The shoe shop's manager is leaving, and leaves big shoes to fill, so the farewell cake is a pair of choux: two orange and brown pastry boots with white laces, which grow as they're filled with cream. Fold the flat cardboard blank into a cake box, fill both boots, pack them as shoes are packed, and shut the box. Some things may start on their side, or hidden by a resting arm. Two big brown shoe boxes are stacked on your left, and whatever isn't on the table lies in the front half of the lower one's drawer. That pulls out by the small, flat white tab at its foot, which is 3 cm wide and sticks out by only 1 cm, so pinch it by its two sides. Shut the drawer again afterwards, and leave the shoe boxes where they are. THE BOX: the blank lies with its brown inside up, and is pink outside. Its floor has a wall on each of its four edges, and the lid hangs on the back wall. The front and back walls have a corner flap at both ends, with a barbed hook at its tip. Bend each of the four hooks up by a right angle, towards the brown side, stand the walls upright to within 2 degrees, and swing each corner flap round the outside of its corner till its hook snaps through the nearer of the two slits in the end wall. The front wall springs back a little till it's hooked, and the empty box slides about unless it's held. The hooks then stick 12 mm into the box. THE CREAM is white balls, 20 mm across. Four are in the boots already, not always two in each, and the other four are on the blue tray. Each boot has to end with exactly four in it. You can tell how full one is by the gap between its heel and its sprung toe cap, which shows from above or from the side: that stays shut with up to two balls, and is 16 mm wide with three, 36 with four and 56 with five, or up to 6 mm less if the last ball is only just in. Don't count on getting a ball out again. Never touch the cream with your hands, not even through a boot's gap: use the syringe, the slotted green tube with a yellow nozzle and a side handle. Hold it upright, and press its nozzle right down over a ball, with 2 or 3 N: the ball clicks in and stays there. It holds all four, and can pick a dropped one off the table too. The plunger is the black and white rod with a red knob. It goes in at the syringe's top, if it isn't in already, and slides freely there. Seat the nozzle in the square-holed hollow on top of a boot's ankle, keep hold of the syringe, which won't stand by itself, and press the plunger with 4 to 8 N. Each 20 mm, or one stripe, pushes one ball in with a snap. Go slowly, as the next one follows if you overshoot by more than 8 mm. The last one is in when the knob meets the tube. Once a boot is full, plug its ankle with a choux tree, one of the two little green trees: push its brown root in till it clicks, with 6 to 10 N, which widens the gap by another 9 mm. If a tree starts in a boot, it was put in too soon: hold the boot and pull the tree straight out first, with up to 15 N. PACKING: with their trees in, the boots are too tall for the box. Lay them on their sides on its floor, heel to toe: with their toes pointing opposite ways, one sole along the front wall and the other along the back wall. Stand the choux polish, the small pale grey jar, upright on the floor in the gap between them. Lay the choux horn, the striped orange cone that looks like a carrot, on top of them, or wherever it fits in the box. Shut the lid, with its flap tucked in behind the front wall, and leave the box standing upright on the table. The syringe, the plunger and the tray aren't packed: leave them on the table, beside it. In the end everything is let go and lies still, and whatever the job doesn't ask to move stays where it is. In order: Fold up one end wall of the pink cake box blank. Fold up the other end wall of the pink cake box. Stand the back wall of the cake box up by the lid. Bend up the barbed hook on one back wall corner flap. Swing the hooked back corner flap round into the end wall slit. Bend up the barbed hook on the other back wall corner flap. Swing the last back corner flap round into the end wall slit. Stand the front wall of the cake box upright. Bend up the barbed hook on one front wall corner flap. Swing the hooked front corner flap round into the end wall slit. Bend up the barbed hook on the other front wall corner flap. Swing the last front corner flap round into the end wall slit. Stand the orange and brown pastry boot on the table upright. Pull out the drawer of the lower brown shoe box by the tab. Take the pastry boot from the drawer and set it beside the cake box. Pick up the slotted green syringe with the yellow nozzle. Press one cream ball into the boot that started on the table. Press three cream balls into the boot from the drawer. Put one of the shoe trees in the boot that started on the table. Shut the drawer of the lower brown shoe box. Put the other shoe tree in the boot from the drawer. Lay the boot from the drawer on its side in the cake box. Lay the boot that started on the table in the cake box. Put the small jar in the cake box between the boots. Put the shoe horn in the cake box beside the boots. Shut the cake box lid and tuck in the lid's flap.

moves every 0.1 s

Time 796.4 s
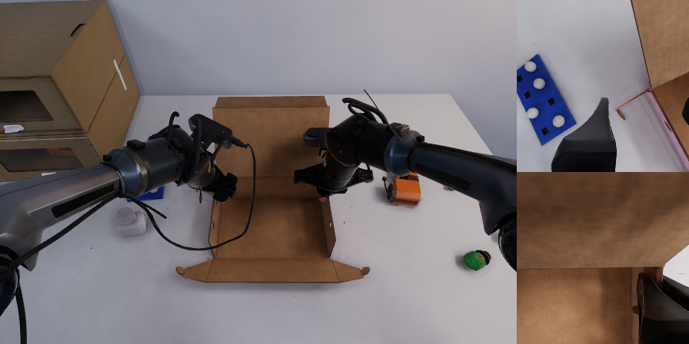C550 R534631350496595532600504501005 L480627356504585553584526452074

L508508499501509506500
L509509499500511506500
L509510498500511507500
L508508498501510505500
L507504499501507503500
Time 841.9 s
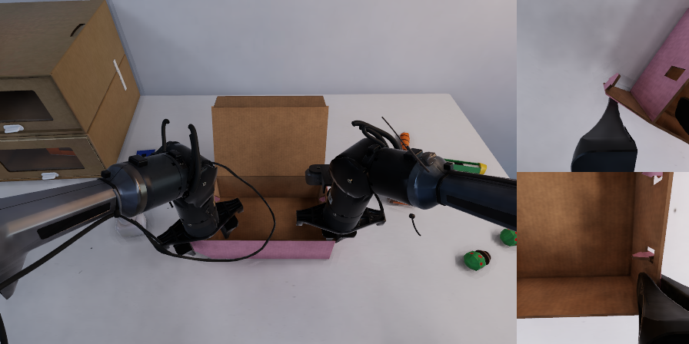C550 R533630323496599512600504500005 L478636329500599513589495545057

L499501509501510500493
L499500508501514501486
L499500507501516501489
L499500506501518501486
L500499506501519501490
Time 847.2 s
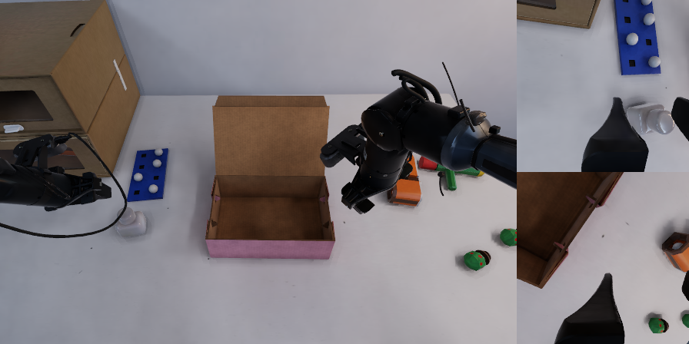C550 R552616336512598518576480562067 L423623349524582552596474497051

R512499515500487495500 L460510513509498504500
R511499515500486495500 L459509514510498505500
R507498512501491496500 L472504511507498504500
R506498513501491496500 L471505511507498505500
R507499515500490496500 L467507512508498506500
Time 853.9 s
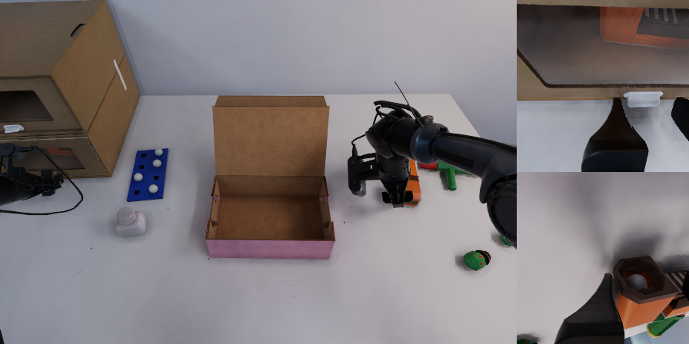C550 R575637358534593516508480598067 L380640375500564577600501499051

R502507495 L497506503
R502507496 L497506502
R501507496 L497506502
R501507496 L498506502
R501507496 L498506502
R501506496 L498505502
R501506496 L498506502
R501505496 L498506502
R501505496 L498506502
R501505496 L498506502
R501505496 L498506502
R501505496 L498506502
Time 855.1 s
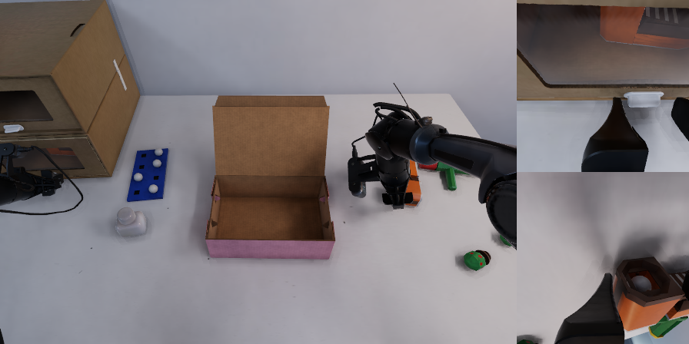C550 R575638357535593515509481598067 L380641375500565576600501499051

R501504497 L498506502
R500502499 L498504502
L498502501
hold
hold
hold
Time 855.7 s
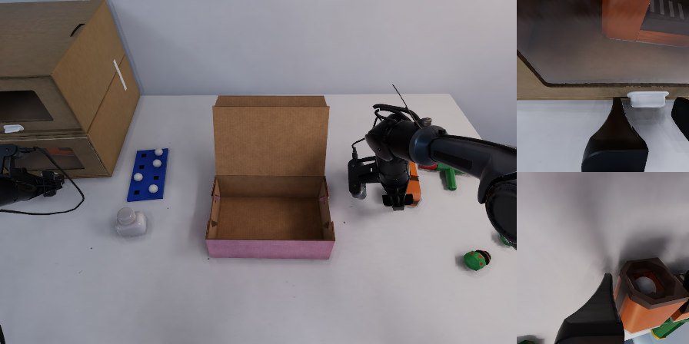C550 R575639357535593514509482598067 L380642375499565576600501500051

R500501500500500500467 L500500501500499500466
R500500500500500500467 L500500500500499500466
R500487499500500500481 L500500495500500500480
R500475499500500500485 L500500489500500500488
R499470500503502503485 L501501483499499501488
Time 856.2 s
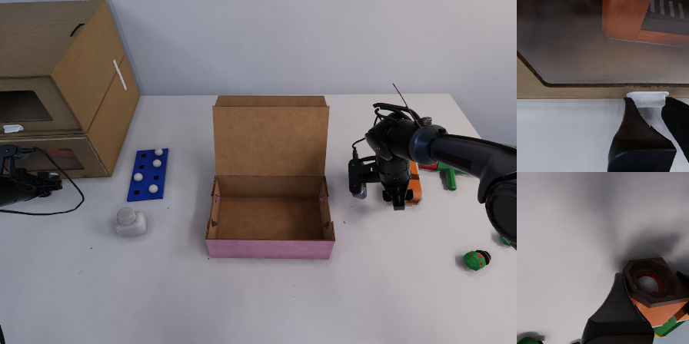C550 R575638356535593513509483598048 L380642374499565576600502500031

R498467500506504507487 L503501478497499502488
R497470500511507511487 L502501474491499507490
R496475499513509513487 L500502470485498511490
R495481499514511515490 L498502468483497516490
R494483501515511516490 L496502467484497519490
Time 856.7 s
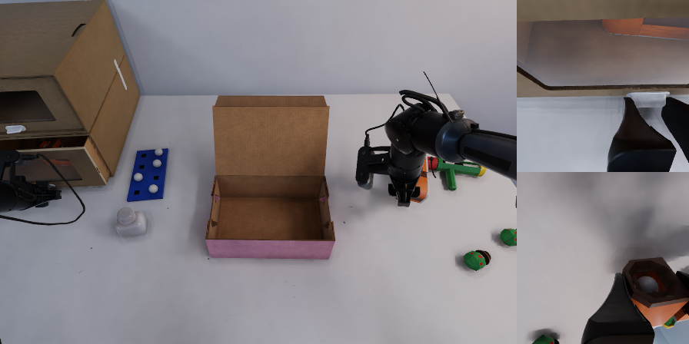C550 R575631354525595520523474594048 L381643365492574566600509501031

R494482501516511516490 L494502467487498521490
R494481501516511517490 L494502467489499521490
R494481502516511517490 L494501467492499521490
R494481503516511517490 L494501467494500520490
R494480503517511516490 L494501468497501517490
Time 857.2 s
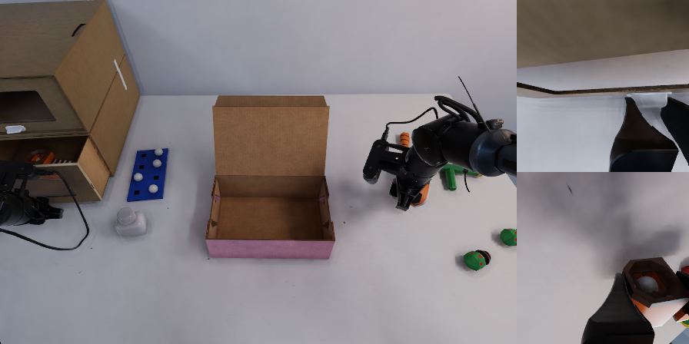C550 R575629352510594533543466584048 L381645354473578557595532500029

R494480503517511516490 L494501470497500515490
R494482504513508512490 L495501477501503510490
R495481505513508512490 L496501477504503507491
R495480504514509513490 L498501474507503503493
R495480503516511515490 L499501468509503499493
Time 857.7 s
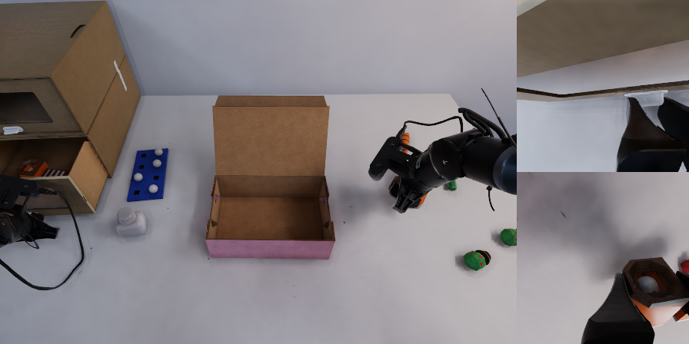C550 R574627350501589545559463572048 L380645345466572560589545496022

R494479504517511516490 L500502467509502496495
R494480504518512517490 L501501469510500492500
R495479504518512519490 L503496474511501491500
R495480505518513518490 L504495475512501487500
R496480505518513516490 L505495475511502485500
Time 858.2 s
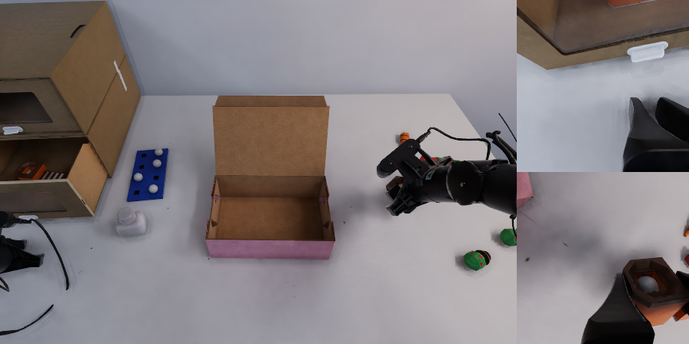C550 R572626348492580560578468554048 L380645333475568569594534501019

R497481505518513514490 L507496475509502482500
R496481505517513514490 L508497475508503480500
R495482505517513514490 L509498474506503478500
R495482504516513513490 L509498474505504477500
R496482505513509509490 L507499483503503483500
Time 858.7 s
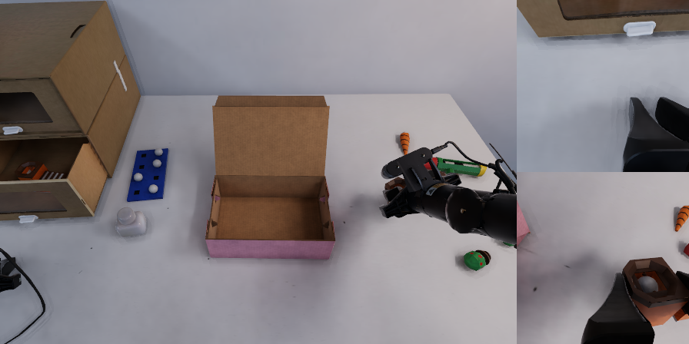C550 R570627347492569572591476534048 L381642322494566575600508501019

R498483505513509507490 L505500491502502490500
R498484504514509506490 L504500497501501496500
R498485503515511508490 L503500500
R498487502515513510490
R499489502514514510490
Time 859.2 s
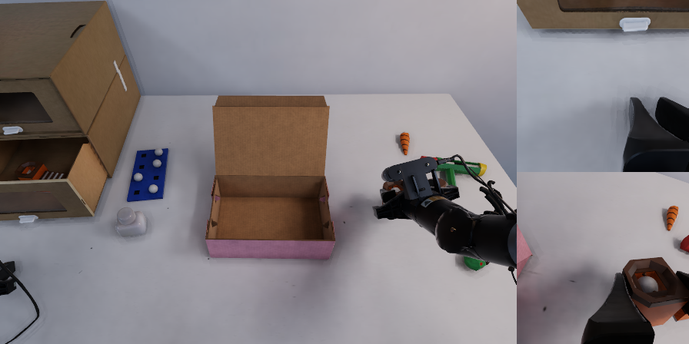C550 R568627346495559581597482519048 L382642321499566576600503499019

R499491502514514509490
R500494501513514507490
R501494501513514506490
R501494501513513504490
R502494500513513503490
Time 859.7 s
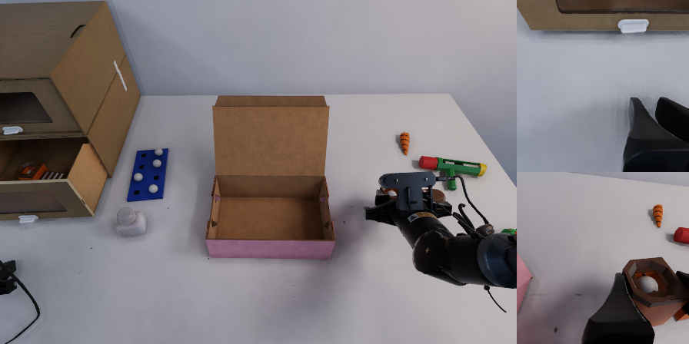C550 R567629345505548588599489500048 L383641321499565576600502499019

R502495499513513502490
R502495499512513501490
R503493500510509500490
R504491501507505499490
R504490502505503499490
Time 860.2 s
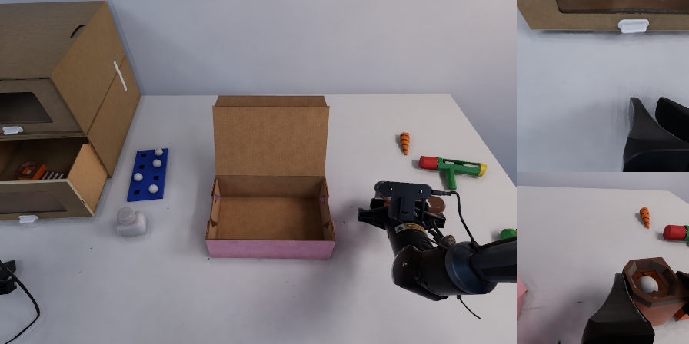C550 R566630344515540590599492488048 L383641321499565576600502499019

R503491502504502499490
R502492502504502499490
R502492502504501499490
R502491502504501499490
R502491502504501499490
R502491502504501499490
R503491502504501499490
R502491502504501499490
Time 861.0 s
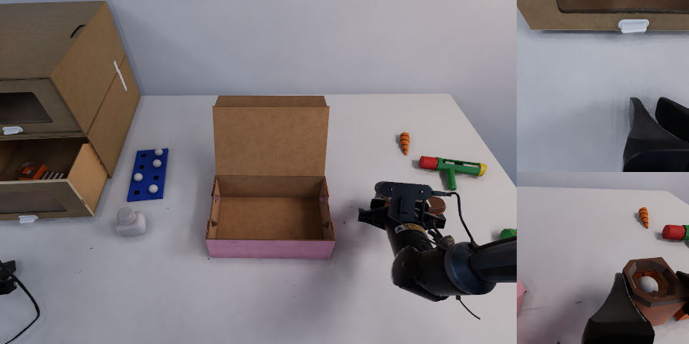C550 R566630344515540590599492487048 L383641321499565576600502499019

R502491502503501498490
R502491502504501498490
R502498503504501499490 L499500514500500500533
R502505503504501499490 L498500528500500500533
R501506502504501499490 L496500539500500500519
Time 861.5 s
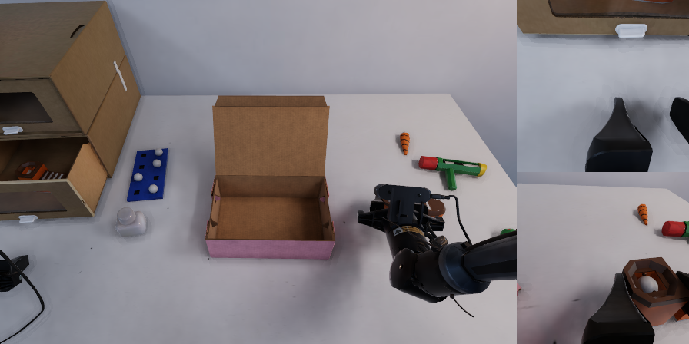C550 R567633344516540590599492486048 L384642326501565576600500498049

R500504502504500499490 L492498544
R500502502504500499490 L491498542
R500505501 L492498540
R499504500 L493498530
R499504499 L494499523
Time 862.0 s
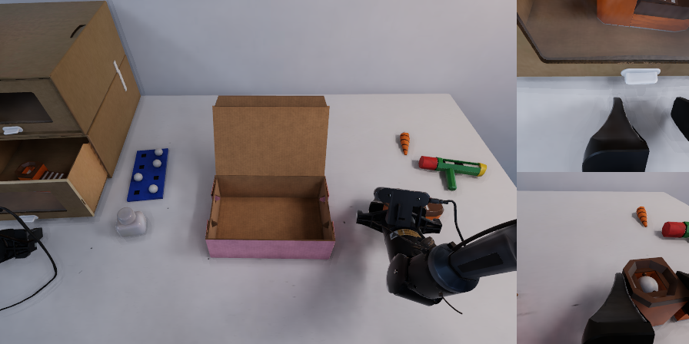C550 R567633345517535592599493484048 L383643340502565576600500498051

R499504499 L494499518
R499504499 L494498517
R499503498498499498523 L494497512
R499502498498499498523 L494497508
R499502499498499498515 L495497505
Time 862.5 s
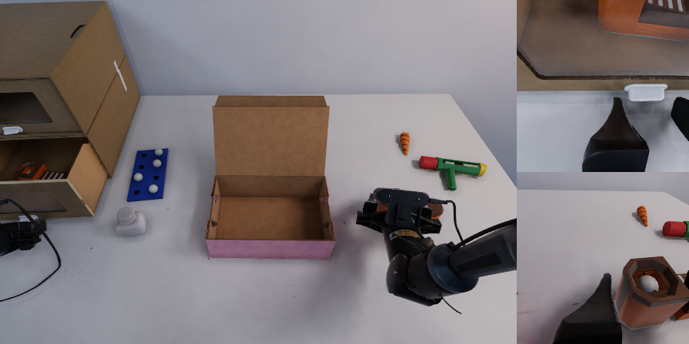C550 R567634345517536592599493485069 L382643344501566575600500498051

L495497504
L495497504
L496497504
R497492487 L495496504
R495484476 L495496504
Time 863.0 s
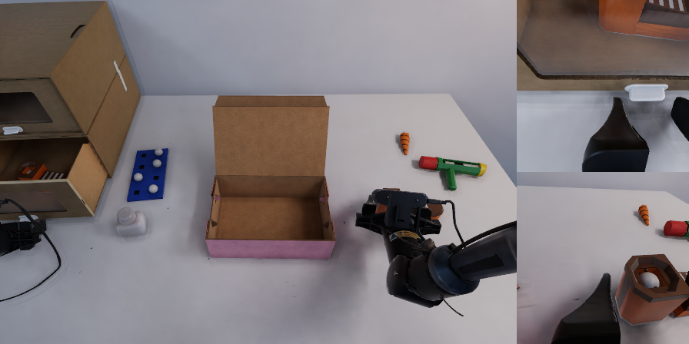C550 R566633343516537592599491486070 L382643344501566576600499499051

R495473471 L495496504
R497466472 L496497504
R499473480 L495496504
R506478488499503505500 L496497503
R510481495498504509500 L497497503
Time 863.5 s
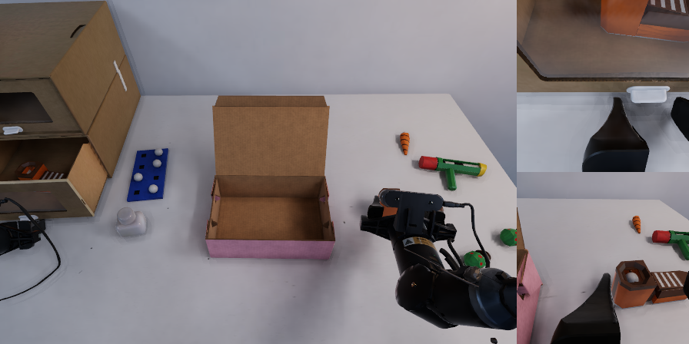C550 R565622335516537592599494485070 L382643345501566576600500499051

R516488502497506515500 L497497503
R519495507497508519500 L497498503
R519499511498510522500 L497498503
R517498513499510523500 L497498503
R517497515500509523484 L498498503
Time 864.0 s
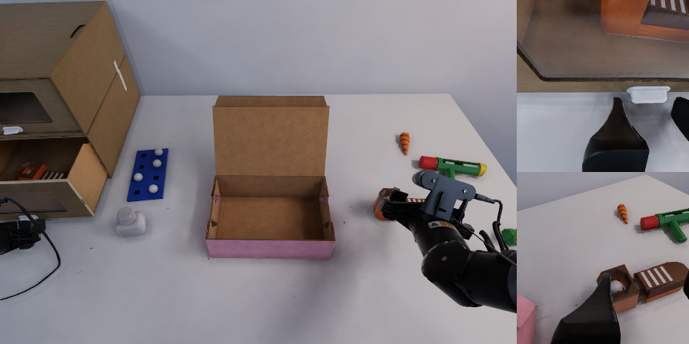C550 R573622337518546587594517472066 L382643345501566576600500499051

R517497515500509522484 L498498503
R517497515500509521493 L498498502
R516496515499509520500 L498498501
R517497515498509520500 L498498501
R517498514498509519500 L498498501
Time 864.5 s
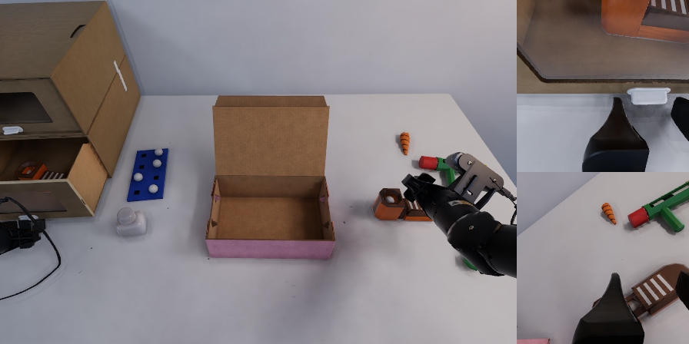C550 R580622343516553583581542458054 L382643345500566575600500499051

R518500514497509519500 L498498501
R518502514496509518500 L498498502
R518503514495509517500 L498498501
R518502514495509516500 L499498501
R519502513495509516500
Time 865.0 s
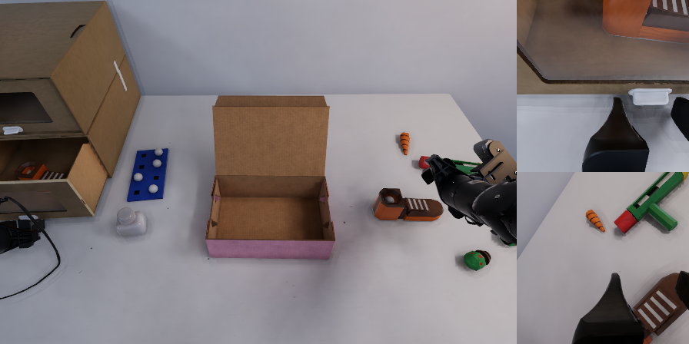C550 R588622348513562578562556445054 L381643345500566575600501499051

R519502513495510516500
R519503513494510517500
R519503513493510516500
R519502513493511516500
R520502512492511514500
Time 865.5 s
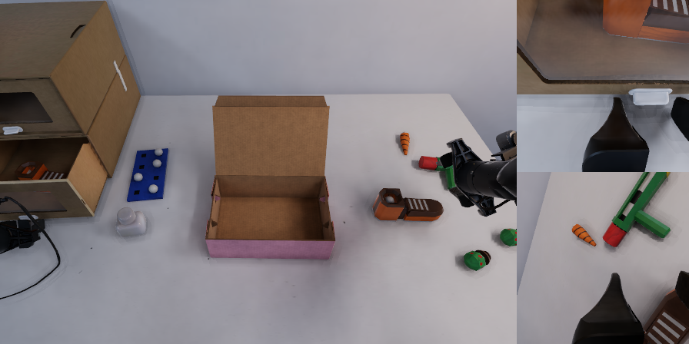C550 R595623353510570571542562433054 L381643345500566575600501499051

R520503512492509512500
R520503512492509512500
R520503512491509511500
R521502512491510511500
R521502512491510510500
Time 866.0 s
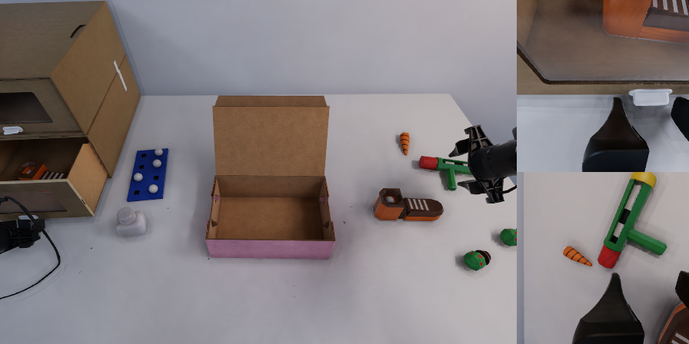C550 R604624359506580560520558421054 L381643345500566575600501499051

R521502511491511510500
R521502511491510508500
R521503510490511507500
R521503510490511507500
R522502510490511506500
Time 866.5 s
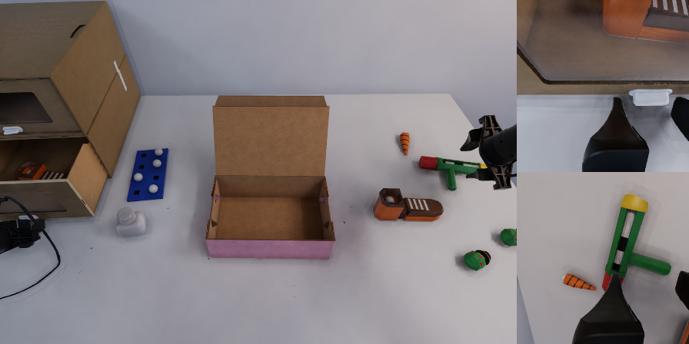C550 R613626365505588548502548412054 L381643345500566575600501499051

R515501506493508504500
R514501505494508503500
R513501505494508502500
R514500506494508502500
R511500503496506501500
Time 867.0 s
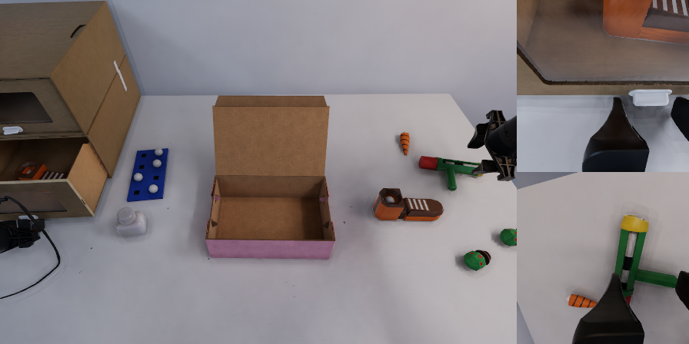C550 R618627368506592539491540409054 L381643345500566576600501499051

R509499502497505501500
R509499502497505501500
R510499503496505501500
R511500503496506501500
R511500503496506501500
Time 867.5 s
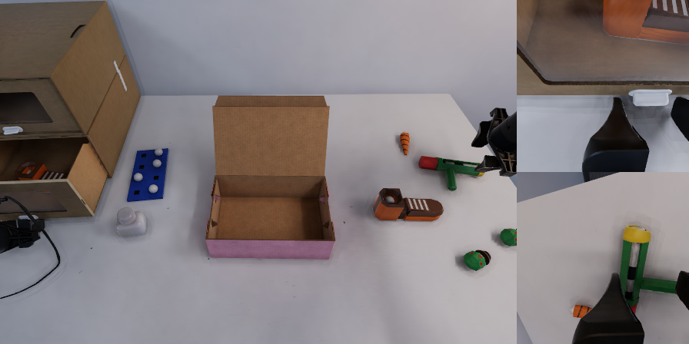C550 R621627370507594535486535408054 L381643345500566576600501499051

R508499502497505500500
R506499500498503500500
R504498499
R503498499
R502498499
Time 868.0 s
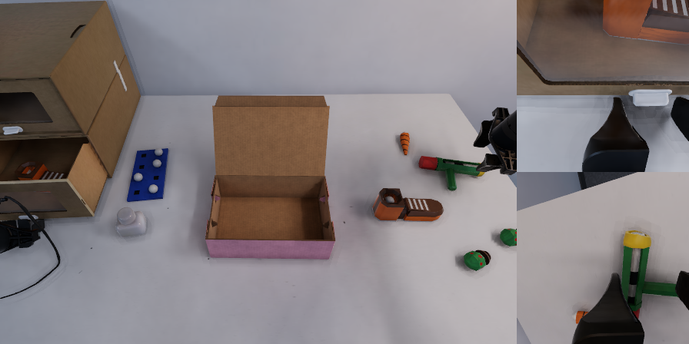C550 R622627370508594532483533407054 L381643345500566576600501499051

R503498499
R503498499
R503498499
R503498500
R503498500
R502498499
R502499499
R502499499
R502499499
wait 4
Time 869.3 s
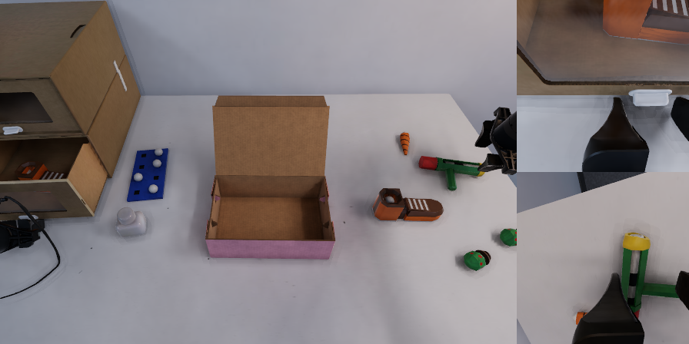C550 R622627370508594532482533407054 L381643345500566576600501499051

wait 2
L500500501
L500500501
L501500502
L501500502
L501500501501500500467
L500500501501500500467
L500501500500500500481
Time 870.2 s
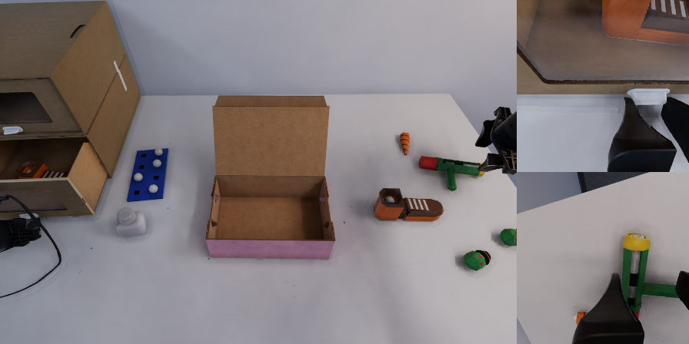C550 R622627370508594532482533407054 L381643346500565576600501500031

L500501500500500500488
L500501500500500500488
L500501500500500500488
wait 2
L501501495
L501501489
L501501484
L503501481
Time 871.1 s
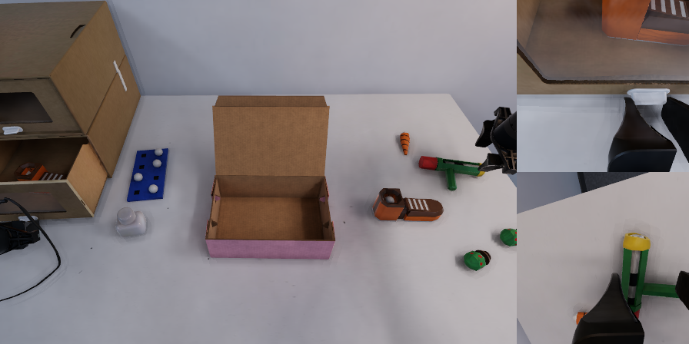C550 R622627370508594532482533407054 L381643344499565576600501500031

L503501475
L504501471
L504501468
L504501468
L504501478
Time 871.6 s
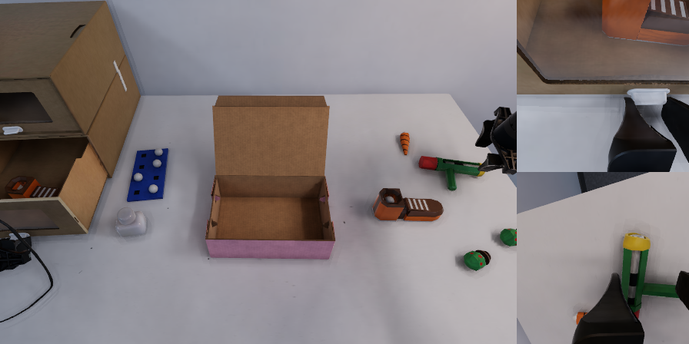C550 R622627370508594532482533407054 L382643334499565576600502500031

L504501480
L504501480
L504501479
L504500484
L504500487
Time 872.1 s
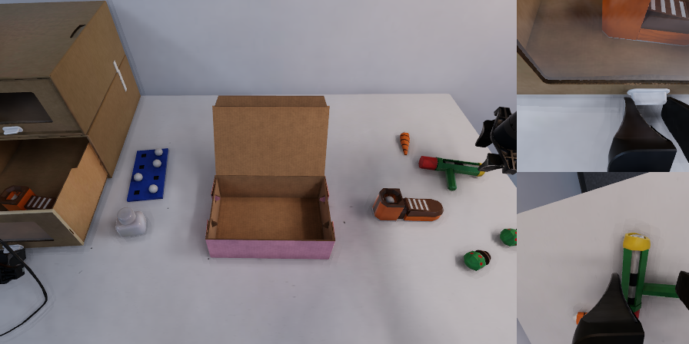C550 R622627370508594532482533407054 L382642327499565576600502500031

L504500488
L504500487
L504500487
L504500487
L504500488
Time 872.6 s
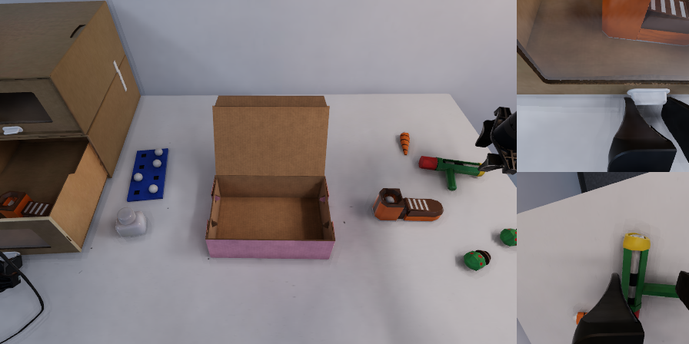C550 R622627370508594532482533407054 L382642324499565576600502500031

L504500490
L504500493
L503500495
L503500496
L504500497
L503500497
L503500497
L503500497
L503500497
L503500497
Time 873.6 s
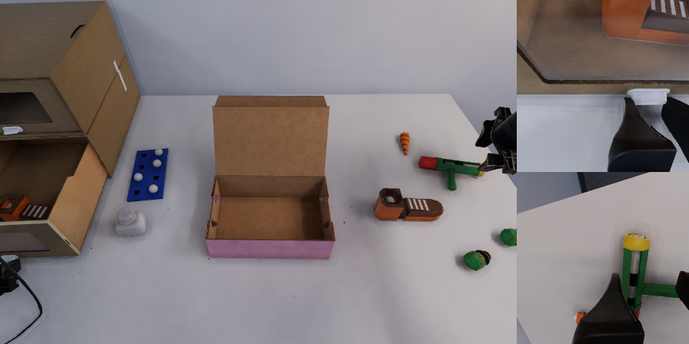C550 R622627370508594532482533407054 L382642322499565576600502500031

L503500497
L503500498
L503500499
L503500500
L503500500
L503500500
L503500501
L503500501
L503500501
L503500501
L503500501
L502500501
hold
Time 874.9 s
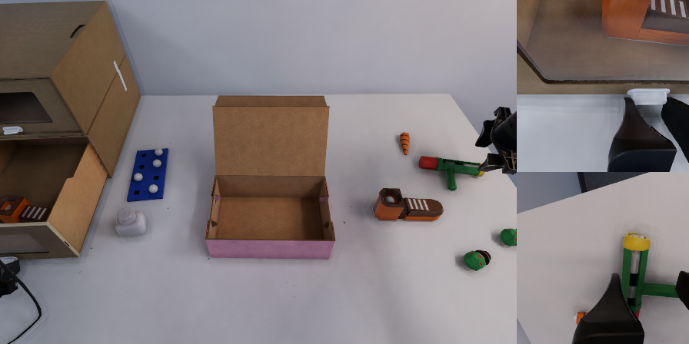C550 R622627370508594532482533407054 L382642321499565576600502500031

L501500500500500499520
L502500500500500500520
L502489489501499501513
L501478478501498502500
L500462481504497507500
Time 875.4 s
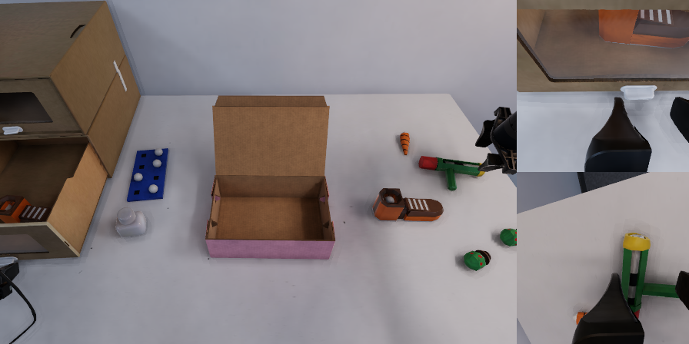C550 R622627370508594532482533407054 L383637318497563577600505500049

L499452488505496511500
L498449497506496516500
L497449501506496519500
L496450502505495521500
L493449502505494522500
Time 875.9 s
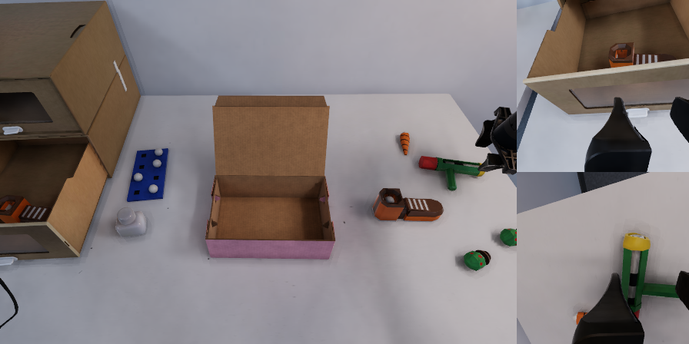C550 R622627370508594532482533407054 L383615317479553583595530505049

L492449503505494522517
L492449503506495523517
L492451504505494522508
L491452505505494521500
L489458506504493518500
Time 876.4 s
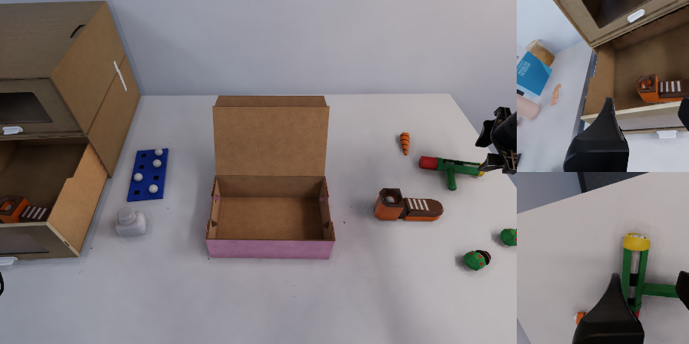C550 R622627370508594532482533407054 L383597319462537585581558511065

L488462507503492517500
L488470509501491514500
L488477510500490511500
L487485511498489507500
L487491511496488504500
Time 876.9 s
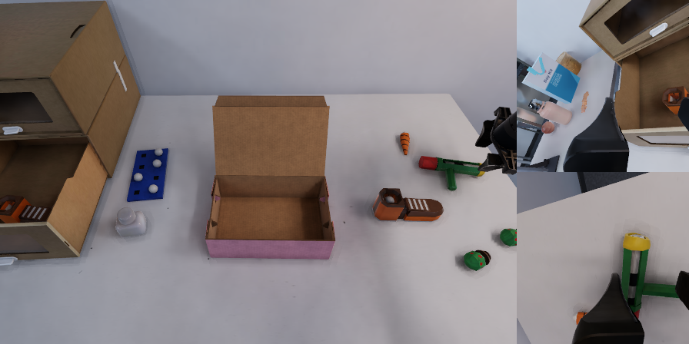C550 R622627370508594532482533407054 L380589325450530581568571516065

L488495512493488500500
L488500512491489497500
L488503513489489493500
L489504513487490491500
L491506514485492488500
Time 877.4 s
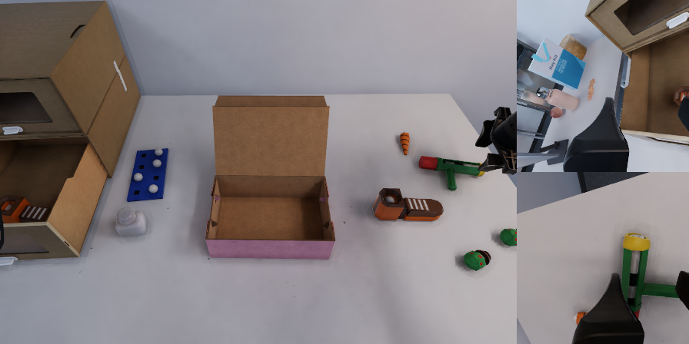C550 R622627370508594532482533407054 L376587330440540570568572517065

L494508515485494485500
L496509516486495482500
L497509516486497481500
L499511516486500479500
L501513516487503477500
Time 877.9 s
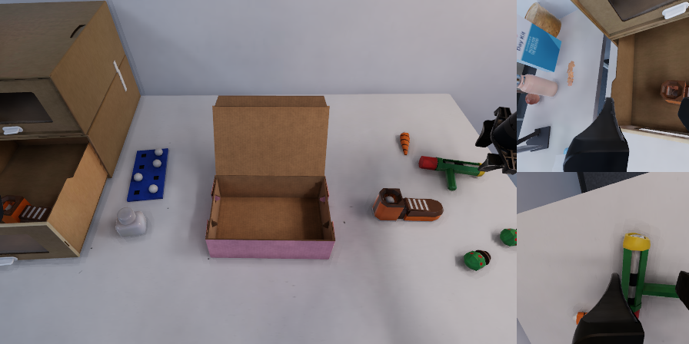C550 R622627370508594532482533407054 L374589336449564558581558507065

L501519514488505476500
L501524513489505476500
L501533512488506476500
L502539511488506476500
L503543508489505477500
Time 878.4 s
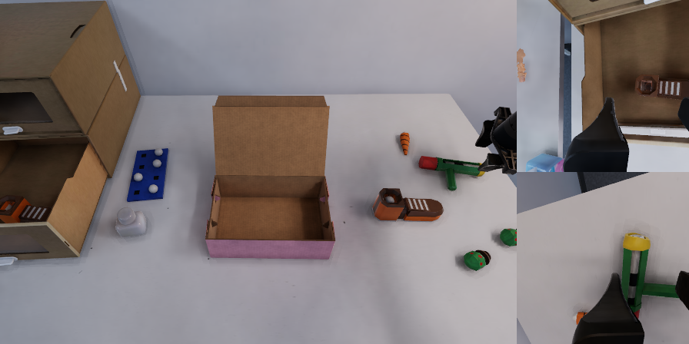C550 R622627370508594532482533407054 L375599340476584549595531495065

L503541506490505480500
L503536506492504483500
L503523504495503488500
L503519504496502490500
L502517503496502491500
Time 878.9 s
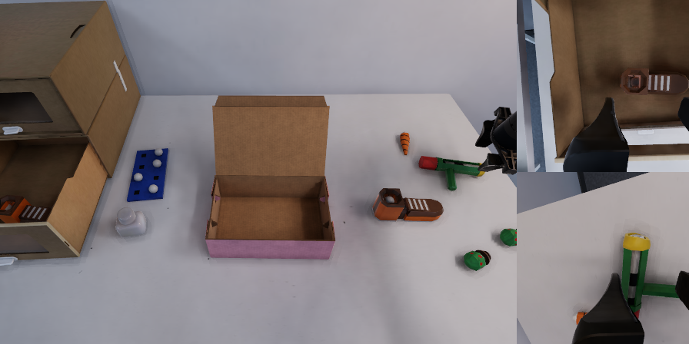C550 R622627370508594532482533407054 L376610341492591542599513489065

L502518503496502491500
L502517503496502491500
L503514503497502492500
L503513502497502493500
L503512502497502493500
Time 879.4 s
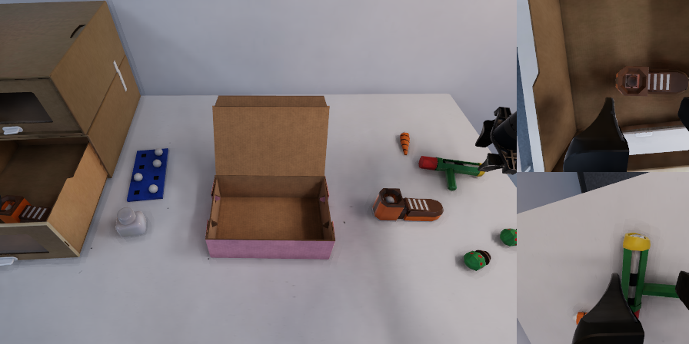C550 R622627370508594532482533407054 L376615341500592538599506487065

L502512502497501493500
L502511502498501494500
L503508502498501495500
L503505502499501496500
L503504501499501496500
